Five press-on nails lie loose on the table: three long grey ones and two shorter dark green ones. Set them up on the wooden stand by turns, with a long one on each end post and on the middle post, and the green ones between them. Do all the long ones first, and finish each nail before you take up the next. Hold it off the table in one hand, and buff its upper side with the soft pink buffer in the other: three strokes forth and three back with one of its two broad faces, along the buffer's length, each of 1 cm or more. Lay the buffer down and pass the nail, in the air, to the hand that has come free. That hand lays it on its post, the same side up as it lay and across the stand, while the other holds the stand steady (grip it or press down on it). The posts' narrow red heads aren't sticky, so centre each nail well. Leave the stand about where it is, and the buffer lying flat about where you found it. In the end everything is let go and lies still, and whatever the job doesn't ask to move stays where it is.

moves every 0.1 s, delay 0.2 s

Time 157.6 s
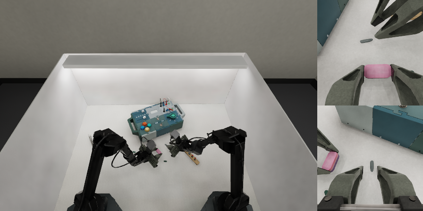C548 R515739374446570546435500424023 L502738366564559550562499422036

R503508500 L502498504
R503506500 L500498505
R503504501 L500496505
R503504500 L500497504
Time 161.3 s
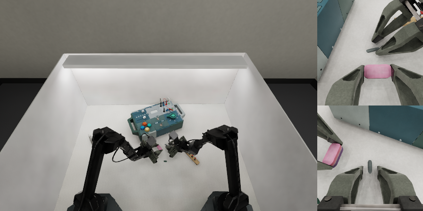C548 R514745376447571547433499426023 L504737370567557549559500419036

R500505500
R500506499
R501507498
R500500500500500500500
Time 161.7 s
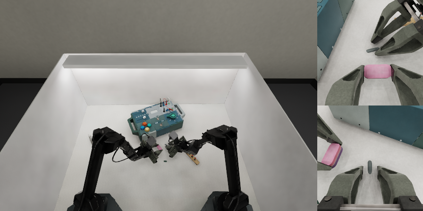C548 R514745377447570548433500426023 L504737370567557549559500419036

R500500500
hold
hold
R501502501
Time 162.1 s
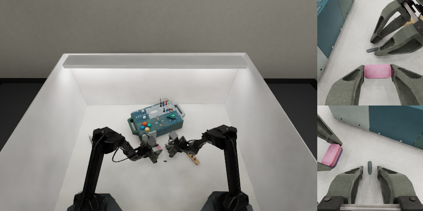C548 R514745377447570548433500426023 L504737370567557549559500419036

R501504500
R501504500500501500477
R500503500500500500477
R502504500499500500490
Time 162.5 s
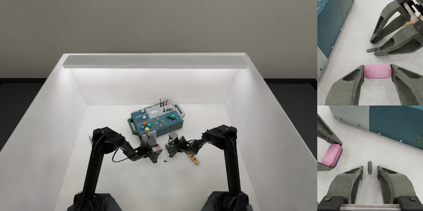C548 R513745377447570548433500426017 L504737370567557549559500419036

R502503500
R502504499
R502503500
R503495498 L499493498
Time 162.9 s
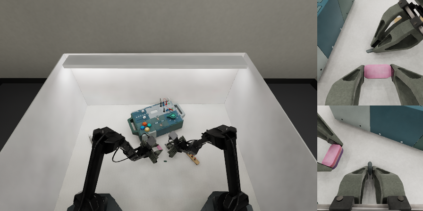C548 R513745377446569548433500425005 L504737370567557549559500419036

R503487496499499499497 L500487497500501501490
R500482477500488499497 L499484479499504502490
R498480459500477500496 L499484462498507504490
R497483445500469500496 L498489448497509506490
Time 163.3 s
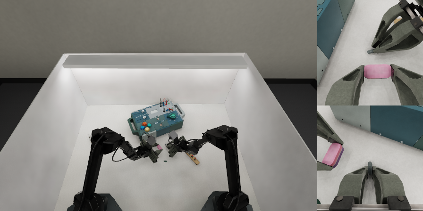C548 R513744375445570546435499424005 L503735369566557548558501419036

R499486439501466500496 L500490442496511506490
R498488435500465500496 L498492441496511506490
R497489434500465500496 L497493441497510507490
R498489434500465500496 L497495441497510507490
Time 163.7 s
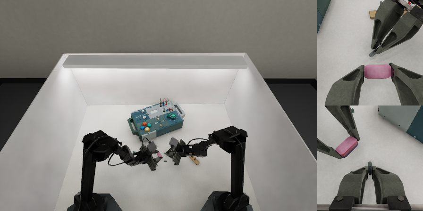C548 R512739357433570523467499406005 L503732353567563539550501413036

R498489434500465500496 L497496441497511507490
R497490442499470500496 L497497450498509506490
R497492450499475500496 L497498460498507506490
R499495468499486500496 L497499475499505504490
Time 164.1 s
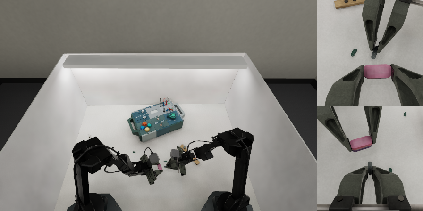C548 R512736338429570498503500400005 L504730336566569529540500408036

R500496485499494500496 L496500488499502502490
R501498492 L496501495
R501498494 L496501496
R500499495 L497500497
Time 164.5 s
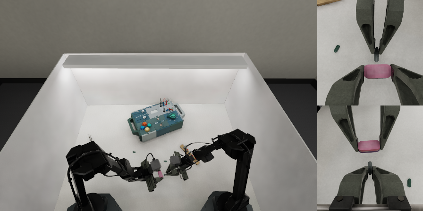C548 R512735326431570483524499403005 L504729326565572524534501406036

R500499496 L497501497
R500499496 L498501497
R500499497 L499501498
R500500498
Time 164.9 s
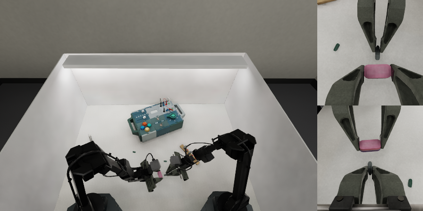C548 R512734326431570482524499403005 L504729326565572524534501406036

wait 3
L505501502
L509503504
L512505505
L516505507
